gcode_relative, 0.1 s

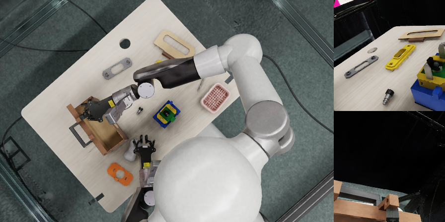R 423 167 260, 31 94 -14, 87 -22 44, 0. L 225 70 55, 75 -56 -35, -65 -69 -31, 14. Camera 182 -22 1421, 5 -4 -100, -67 -74 0

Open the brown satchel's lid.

T1 G91 G1 X1.2 Y14.8 Z4.6 A-0.2 B1.0 C-0.2 S0.0
T2 G91 G1 X0.0 Y0.0 Z0.0 A0.0 B0.0 C0.0 S13.7
